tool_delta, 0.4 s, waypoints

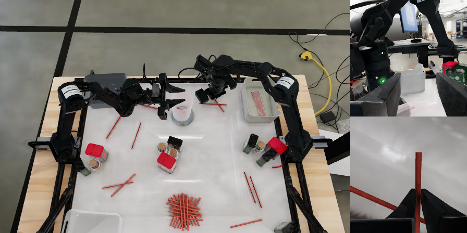R 173 1035 577, 3 100 -1, 88 -3 47, 4. L 22 869 496, 99 -12 -2, -1 10 -100, 34. Camera 1049, -1 91 42, 100 1 0

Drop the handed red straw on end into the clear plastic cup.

R463456406520505515496 L510548504496495557500
